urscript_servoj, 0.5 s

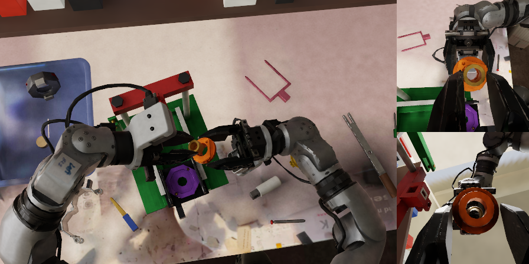R joints -50 -41 38 18 -104 -1 -74, 278 -11 177, -13 95 28, -97 -18 18, 44. L joints -85 62 -31 -6 -70 69 -48, 278 20 219, 7 -86 -50, -97 -17 17, 20. Camera 107 22 899, 27 -3 -96, -9 -100 0
servoj([-0.8731, -0.7188, 0.6583, 0.3088, -1.8222, -0.0226, -1.2949]) # right
rq_move(116) # right
servoj([-1.4798, 1.0830, -0.5361, -0.0998, -1.2251, 1.2076, -0.8326]) # left
rq_move(190) # left

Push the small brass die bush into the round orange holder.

rq_move(254) # right
servoj([-1.4508, 1.0747, -0.5362, -0.1061, -1.2240, 1.1905, -0.8172]) # left
rq_move(255) # left
